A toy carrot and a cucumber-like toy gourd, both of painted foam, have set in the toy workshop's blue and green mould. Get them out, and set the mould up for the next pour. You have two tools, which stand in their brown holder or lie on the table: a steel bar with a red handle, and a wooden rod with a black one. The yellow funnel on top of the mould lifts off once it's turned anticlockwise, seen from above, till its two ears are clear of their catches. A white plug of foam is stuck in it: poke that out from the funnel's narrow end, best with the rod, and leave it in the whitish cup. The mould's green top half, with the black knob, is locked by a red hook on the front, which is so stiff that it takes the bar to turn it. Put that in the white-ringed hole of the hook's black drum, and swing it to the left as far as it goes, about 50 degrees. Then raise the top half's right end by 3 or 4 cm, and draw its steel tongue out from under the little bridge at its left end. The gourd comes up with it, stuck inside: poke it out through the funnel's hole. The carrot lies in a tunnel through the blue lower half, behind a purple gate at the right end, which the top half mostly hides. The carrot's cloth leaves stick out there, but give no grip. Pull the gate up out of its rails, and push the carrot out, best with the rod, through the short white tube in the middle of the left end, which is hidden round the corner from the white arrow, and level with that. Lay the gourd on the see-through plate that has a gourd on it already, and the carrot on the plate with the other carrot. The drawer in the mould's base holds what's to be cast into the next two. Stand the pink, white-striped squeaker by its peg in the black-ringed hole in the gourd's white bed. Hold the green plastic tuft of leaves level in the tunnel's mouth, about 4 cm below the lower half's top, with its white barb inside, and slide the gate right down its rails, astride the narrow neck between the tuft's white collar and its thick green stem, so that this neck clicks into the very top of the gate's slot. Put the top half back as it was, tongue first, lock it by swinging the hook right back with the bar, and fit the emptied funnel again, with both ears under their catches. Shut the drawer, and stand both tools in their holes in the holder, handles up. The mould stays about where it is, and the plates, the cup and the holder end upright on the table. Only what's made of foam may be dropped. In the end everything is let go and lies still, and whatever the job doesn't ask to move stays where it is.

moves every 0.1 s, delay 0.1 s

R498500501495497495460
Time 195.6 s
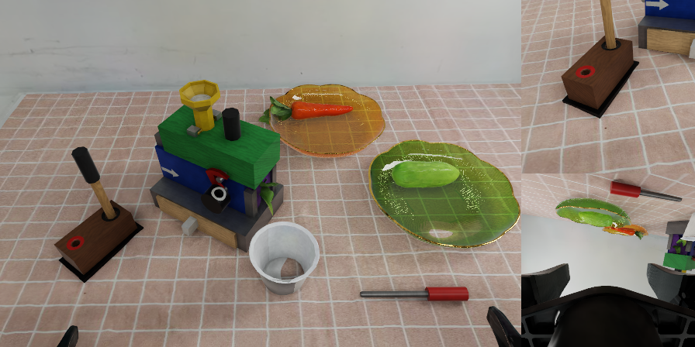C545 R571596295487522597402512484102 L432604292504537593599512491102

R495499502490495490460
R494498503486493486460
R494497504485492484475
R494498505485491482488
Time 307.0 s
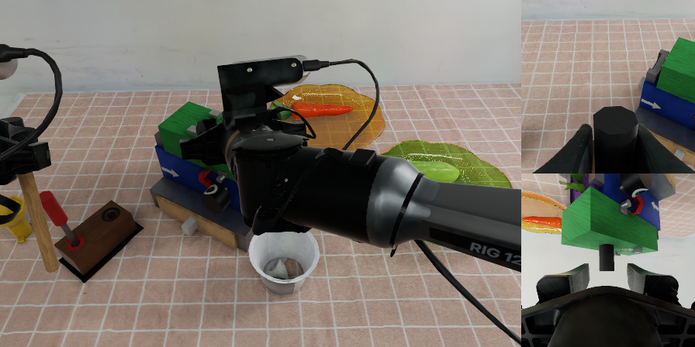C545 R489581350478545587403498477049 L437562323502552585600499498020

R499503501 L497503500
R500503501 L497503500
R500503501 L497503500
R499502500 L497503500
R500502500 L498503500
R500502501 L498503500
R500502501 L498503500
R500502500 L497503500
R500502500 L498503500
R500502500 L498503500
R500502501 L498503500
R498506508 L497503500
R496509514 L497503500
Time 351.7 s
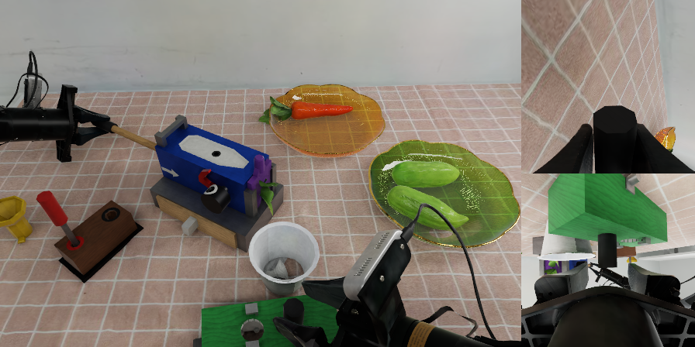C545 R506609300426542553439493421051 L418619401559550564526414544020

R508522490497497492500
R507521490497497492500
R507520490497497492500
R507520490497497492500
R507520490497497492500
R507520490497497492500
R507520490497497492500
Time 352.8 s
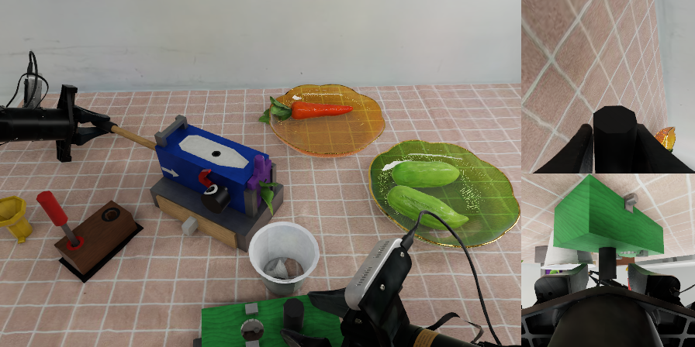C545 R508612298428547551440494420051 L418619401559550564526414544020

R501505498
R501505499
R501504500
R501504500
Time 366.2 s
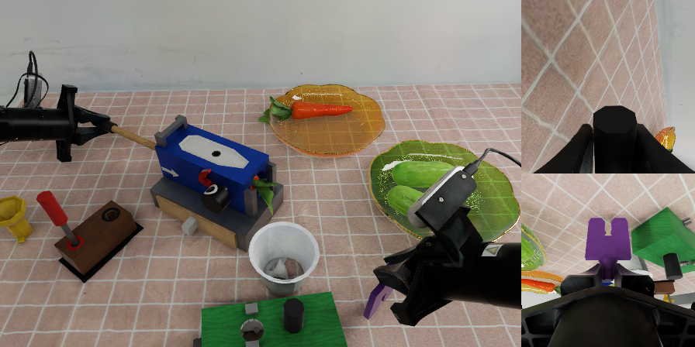C545 R536608311455575548428500431015 L418619401559550564526414544020

R501510499
R500511499
R500511499
R500511499
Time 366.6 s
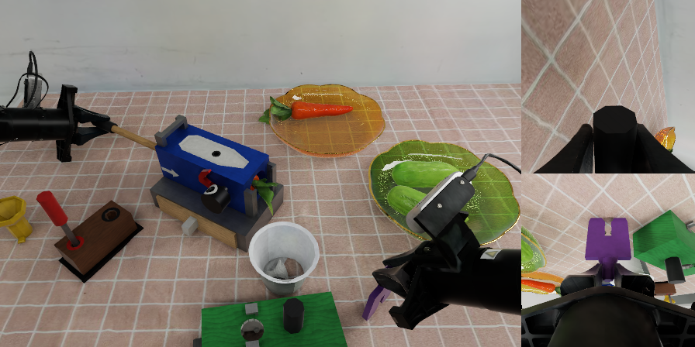C545 R536610311454575549427501431015 L418619401559550564526414544020

R501508499
R500505498
R500504498
R500504498
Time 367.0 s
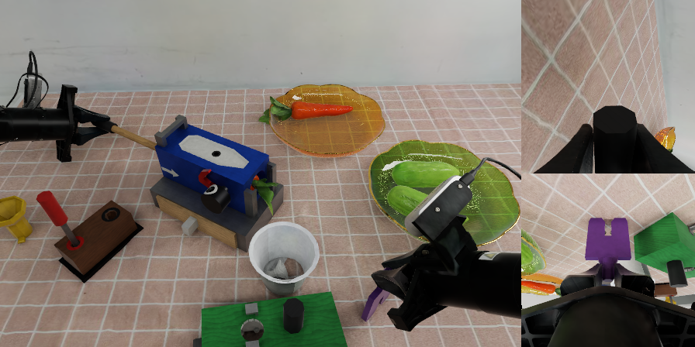C545 R536612312455574549427501431015 L418619401559550564526414544020

R501504498
R500504498
R500504497
R500504497
R500504498
R500504498
R500504498
R500504498
R500504498
R500503498499500500526 L503500498
R500504498498500500526 L506500496
R504491494498499500519 L509500495
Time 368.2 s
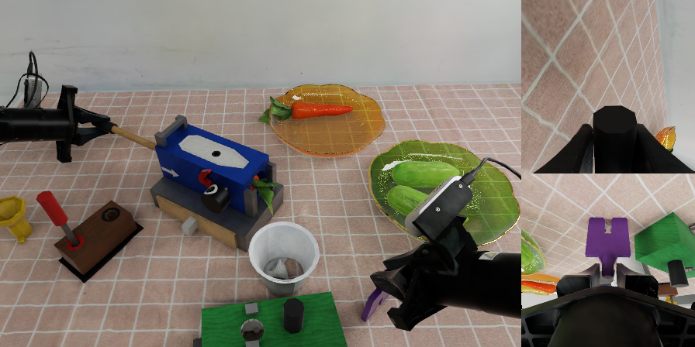C545 R536612312455574549427501432029 L419619401559550563526414544020

R506482491 L510500495
R506479491 L509500497
R505480491 L507499497
R505482493 L506499498
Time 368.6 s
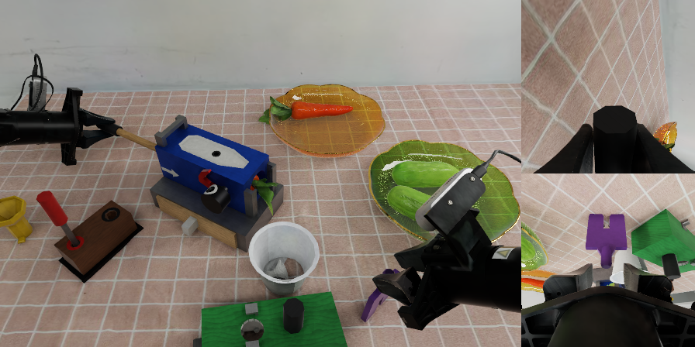C545 R537607310454574548428500431039 L422620399559550563526414544020

R505484494 L505499498
R505487494 L504499498
R505489495 L504500498
R504491495 L503500499
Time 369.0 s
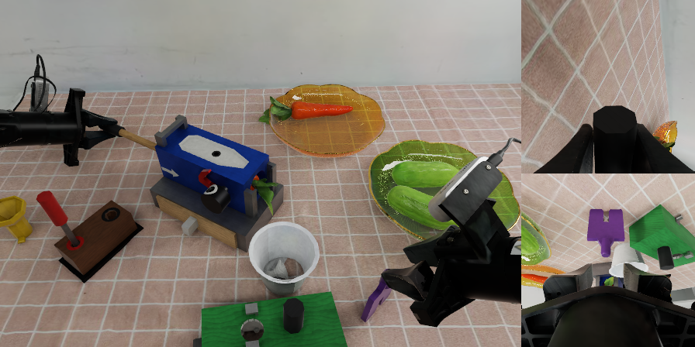C545 R539602308454575548428500431039 L423619399559550564526414544020

R503493497 L503500500
R502496498 L505500498
R502498499 L506500497
R502499499 L508500496
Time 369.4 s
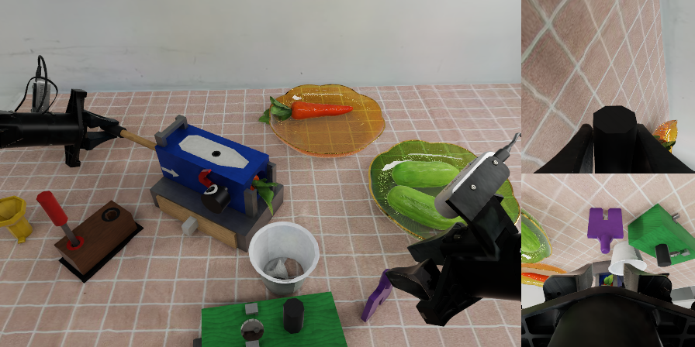C545 R539600308453575547428499430039 L424620398559550564526414544020

R502499499 L506499498
R501499499 L504499499
R501499499
R501499499
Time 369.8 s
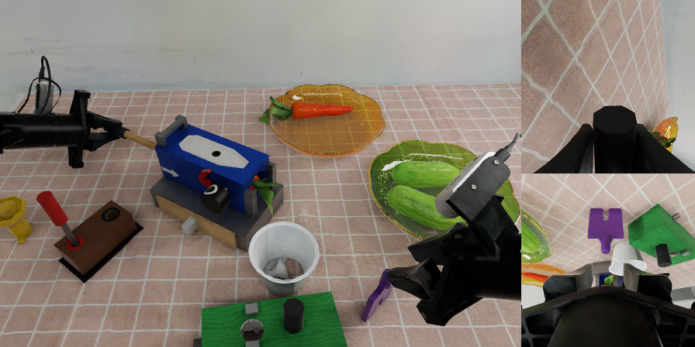C545 R539600308454575547428499431039 L426619397559550564526414544020

R501499499
R501499499
hold
hold
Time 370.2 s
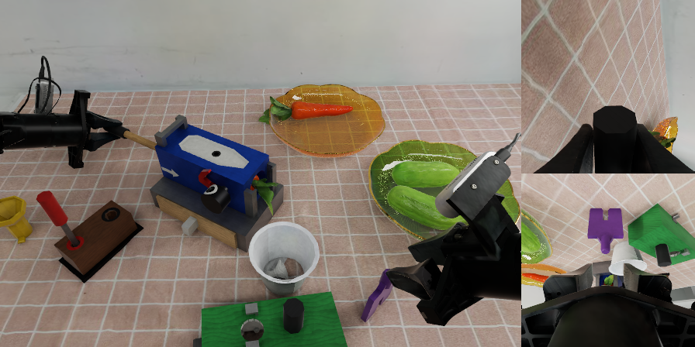C545 R539600308454575547428499431039 L426619397559550564526414544020

L508501495500500499490
L515501491
L520501489
L520500490
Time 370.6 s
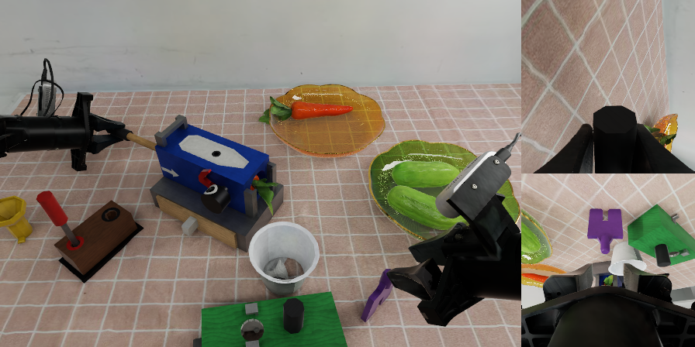C545 R539600307454575547428499431039 L428620395559550564525414544020

L516499492
L512500493
L511500493
L511500493
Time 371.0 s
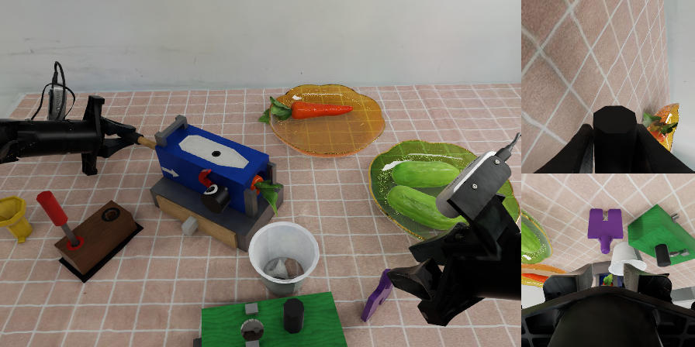C545 R539600307454575547428499431039 L434619392559549564525414544020

L512500493
L512500494
L511501494
L509501495
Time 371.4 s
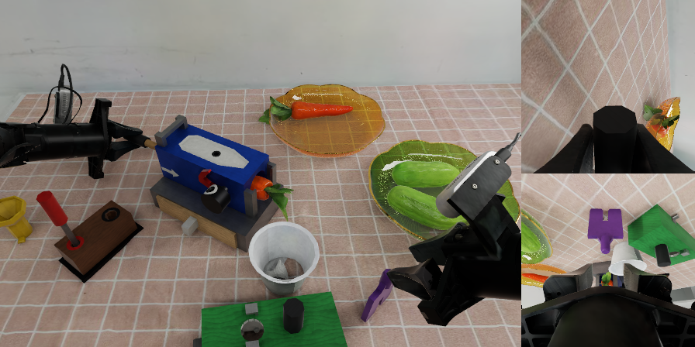C545 R539600307454575547428499431039 L438619390559550564525414544019

L508501495
L507500496
L508500495
L508500495
